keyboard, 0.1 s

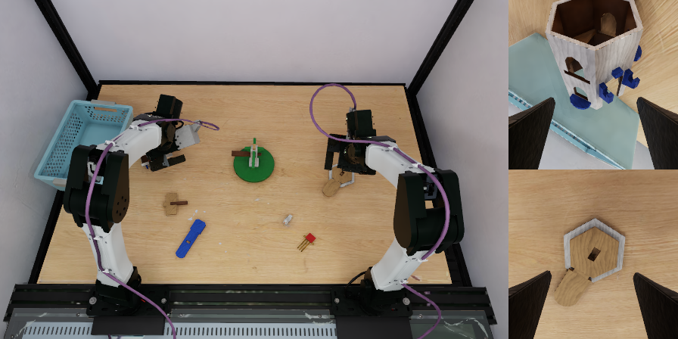R 281 903 527, 6 88 48, 99 1 -14, 89. L -308 884 572, -30 87 39, 34 48 -81, 89. Camera 963, 1 87 50, 100 -1 0

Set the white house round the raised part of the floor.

R> f2 w1 L> d3 r1 w2
